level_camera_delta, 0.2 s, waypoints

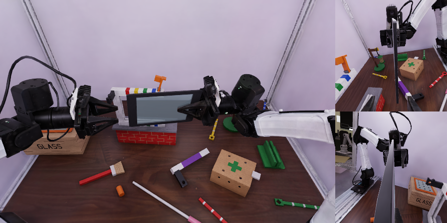R 36 342 427, -98 -9 -20, -18 -22 96, 4. L -154 340 399, 97 11 20, 17 27 -95, 38. Camera 663, -1 64 77, 100 1 0

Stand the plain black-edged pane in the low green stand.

R499478493505502505496 L502500497500501500501
